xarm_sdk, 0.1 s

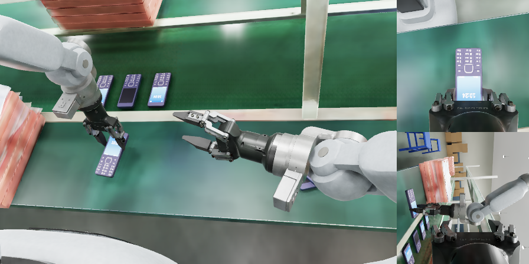R 360 -1 302, 28 96 1, 4 -2 100, 74. L 455 276 57, -15 2 -99, 15 99 0, 54. Camera -2 -214 863, 51 26 -82, 14 -97 -22
right.set_servo_cartesian([359.5, -0.8, 301.8, 89.3, -2.5, 163.9])
right.set_gripper_position(619)
left.set_servo_cartesian([455.0, 275.7, 56.6, -179.7, -8.4, 171.1])
left.set_gripper_position(451)

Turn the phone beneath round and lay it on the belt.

right.set_servo_cartesian([359.6, -0.8, 301.7, 89.4, -2.5, 163.9])
right.set_gripper_position(623)
left.set_servo_cartesian([453.6, 276.5, 58.7, -179.8, -8.2, 171.1])
left.set_gripper_position(352)
